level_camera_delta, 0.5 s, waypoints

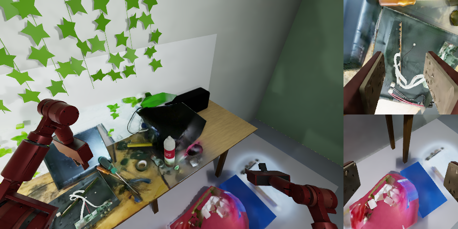R 406 711 462, 0 68 73, 100 1 -1, 74. L -367 569 404, 1 100 0, 90 -1 -44, 33. Base. Camera 739, 0 61 79, 100 0 0

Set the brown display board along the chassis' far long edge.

R500500500500500500500 L496602500500501501498 B500500500
